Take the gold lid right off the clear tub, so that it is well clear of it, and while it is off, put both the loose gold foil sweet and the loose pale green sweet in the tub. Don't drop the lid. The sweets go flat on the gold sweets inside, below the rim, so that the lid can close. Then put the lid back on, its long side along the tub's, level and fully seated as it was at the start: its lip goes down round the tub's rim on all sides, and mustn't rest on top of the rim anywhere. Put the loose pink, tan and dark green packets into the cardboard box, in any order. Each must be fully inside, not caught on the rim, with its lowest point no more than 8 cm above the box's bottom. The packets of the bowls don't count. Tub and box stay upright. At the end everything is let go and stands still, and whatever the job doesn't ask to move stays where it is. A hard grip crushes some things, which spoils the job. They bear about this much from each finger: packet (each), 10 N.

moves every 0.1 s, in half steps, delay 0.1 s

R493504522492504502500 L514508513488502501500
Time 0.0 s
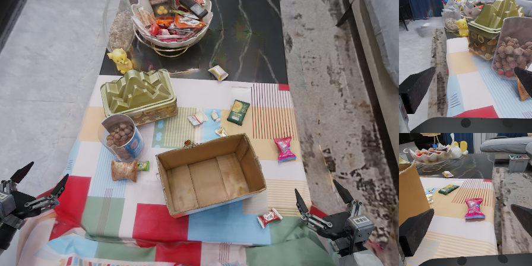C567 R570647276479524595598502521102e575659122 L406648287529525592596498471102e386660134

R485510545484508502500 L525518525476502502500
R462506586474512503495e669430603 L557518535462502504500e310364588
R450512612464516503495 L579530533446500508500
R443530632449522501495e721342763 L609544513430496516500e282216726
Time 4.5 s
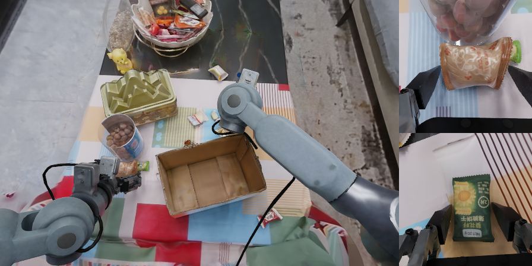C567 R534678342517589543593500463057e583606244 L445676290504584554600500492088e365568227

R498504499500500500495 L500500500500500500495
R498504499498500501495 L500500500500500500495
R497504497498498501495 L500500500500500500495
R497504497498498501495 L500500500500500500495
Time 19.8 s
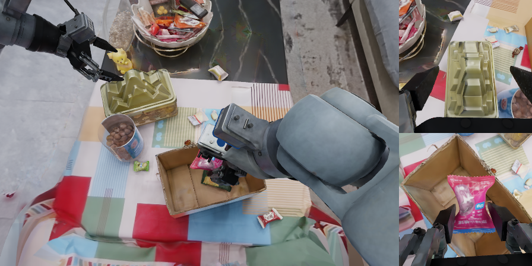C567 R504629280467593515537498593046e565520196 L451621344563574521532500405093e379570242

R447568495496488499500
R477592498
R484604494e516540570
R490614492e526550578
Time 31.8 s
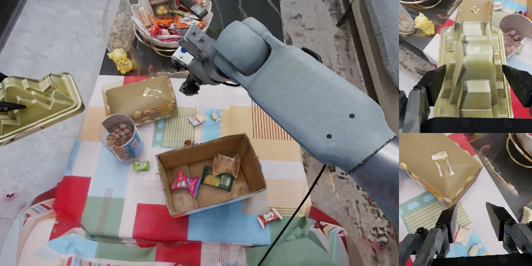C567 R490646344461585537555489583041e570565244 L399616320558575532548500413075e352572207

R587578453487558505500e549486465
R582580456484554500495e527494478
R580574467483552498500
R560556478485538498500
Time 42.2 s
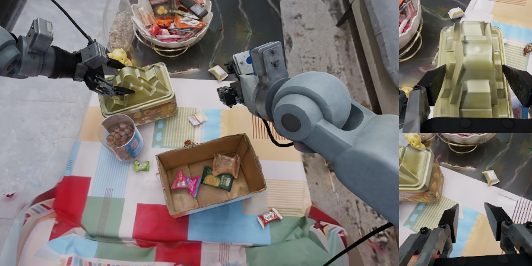C567 R515627332472574561591500541037e598560220 L454635343566570528532508406075e375569238

L501522498
L503518503
L502512506496500501490
L503508510
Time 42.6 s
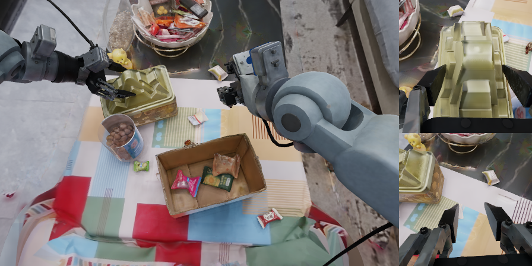C567 R515627332472574561591500541037e598560220 L454638343566570528532508406075e375570238

L504506509494500502490
L504510507490500503490
L504512509490500503490
L502514508490498503490
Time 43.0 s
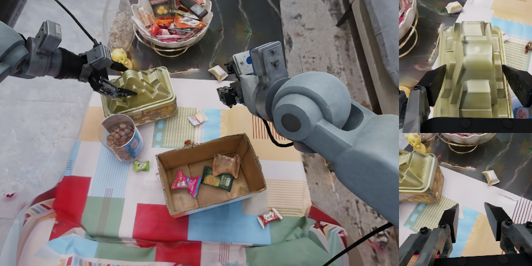C567 R515627332472574561591500541037e598560220 L455639344565572525531504405075e378570241

L502514506491498504490
L501508504495500503490
L501504502
L498502501498500501522
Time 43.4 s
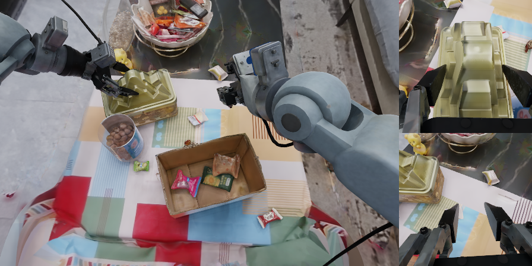C567 R515627332472574561591500541037e598560220 L455641345563574522532501405075e381570244

L500502500498500501522
L502502501500500500520
L502504499500500500507
hold
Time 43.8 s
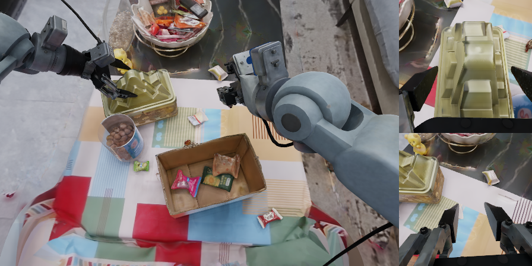C567 R515627332472574561591500541037e598560220 L455641345563574522532500405095e381570244

hold
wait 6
L496478499
L491458498
L485428500
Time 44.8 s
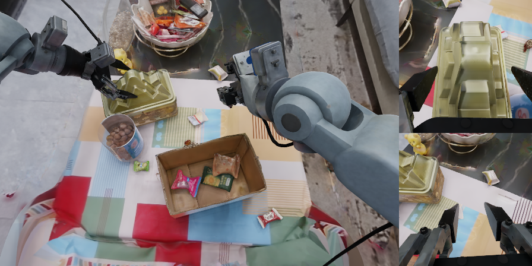C567 R515627332472574561591500541037e598560220 L455640344564574521531500405096e381569244

L480412501
L467410494
L457420484
L433440464
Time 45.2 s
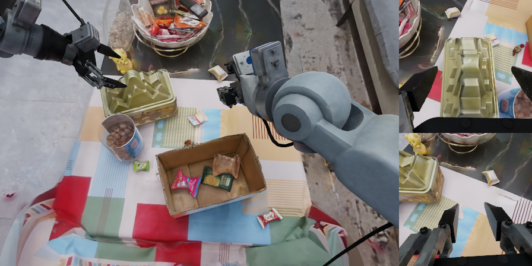C567 R515627332472574561591500541037e598560220 L451624342564574521531500405096e380564240

L418454447
L429468450
L451476463
L479488481
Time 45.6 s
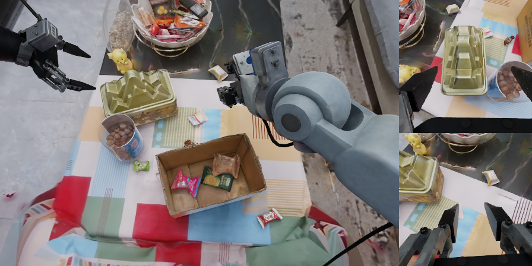C567 R515627332472574561591500541037e598560220 L437616334564574521532500405096e371562230

L490496494
hold
hold
hold
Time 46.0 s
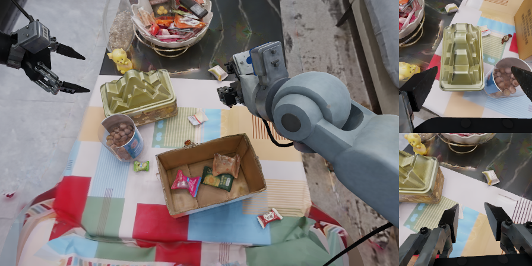C567 R515627332472574561591500541037e598560220 L435615332564574521532500405096e370561228

hold
hold
hold
hold
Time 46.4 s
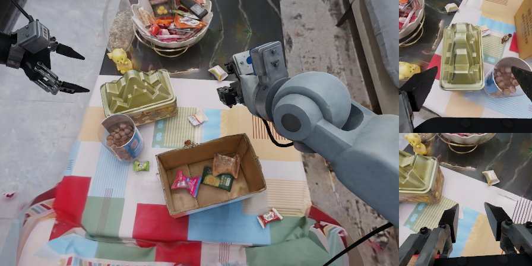C567 R515627332472574561591500541037e598560220 L435615332563574521532500405096e370561228

hold
hold
hold
hold
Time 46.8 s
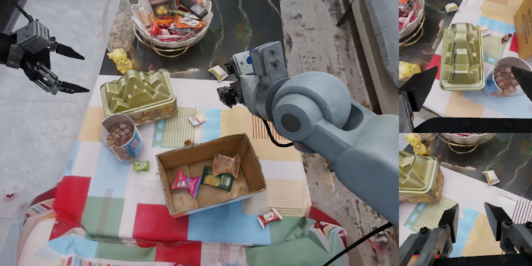C567 R515627332472574561591500541037e598560220 L435615332563574521532500405096e370561228

hold
hold
hold
hold
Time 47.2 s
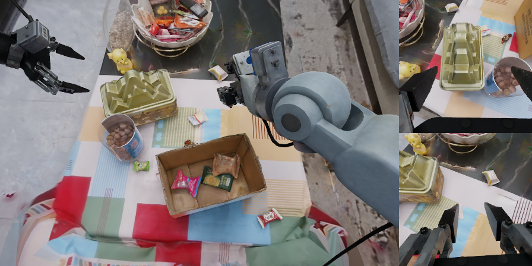C567 R515627332472574561591500541037e598560220 L435615332563574521532500405096e370561228

done
